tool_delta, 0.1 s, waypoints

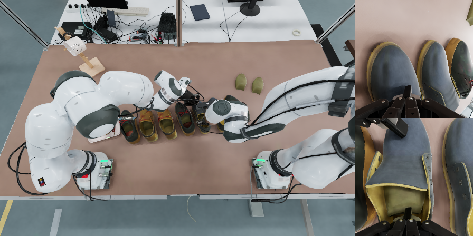R 173 867 291, -1 99 15, 97 -3 23, 0. L 131 858 420, 70 71 -13, 72 -67 18, 0. Camera 931, -1 94 35, 100 1 0

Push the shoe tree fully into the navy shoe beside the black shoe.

R516499507503499499500 L501491505500500499501
